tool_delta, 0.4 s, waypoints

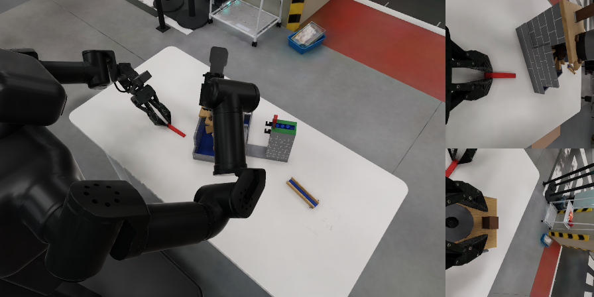R -2 789 771, 14 71 69, 98 0 -20, 51. L -224 962 775, 60 67 -43, -58 1 -81, 13. Camera 976, -1 83 56, 100 1 0

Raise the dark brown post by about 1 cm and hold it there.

R500499523500501500492 L531502472500500500487
